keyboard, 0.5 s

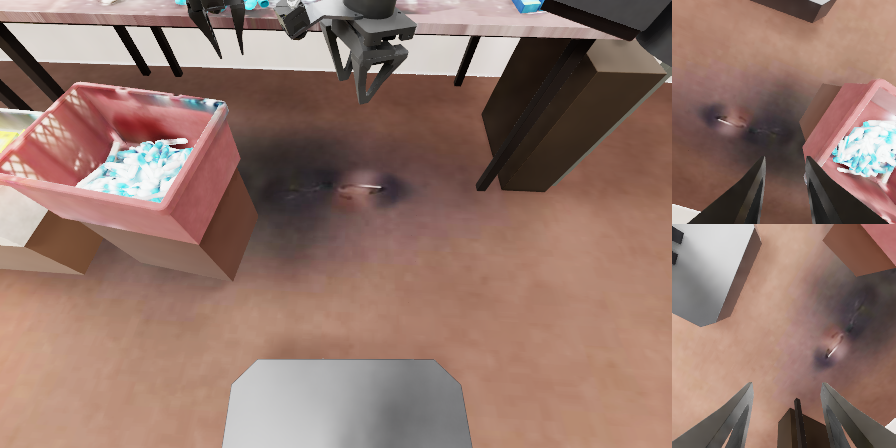R 24 256 363, -12 99 -6, -48 -1 88, 52. L -172 277 483, 6 98 -17, -95 0 -30, 31. Base. Camera 384, 0 87 49, 100 0 0

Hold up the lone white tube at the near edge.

R> x1 L> x1 B 25 -3 0.6
